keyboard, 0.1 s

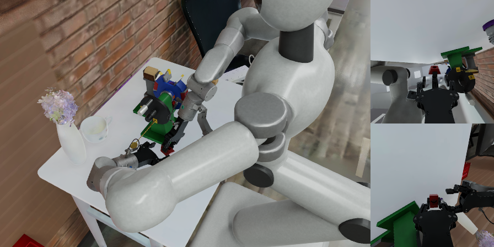R -62 895 714, -43 86 -27, -55 -49 -68, 26. L -93 875 677, 55 49 67, -72 -12 69, 63. Camera 983, 0 73 68, 100 0 0

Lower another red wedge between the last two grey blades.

R> d6 r10 w4 x26 L> z2
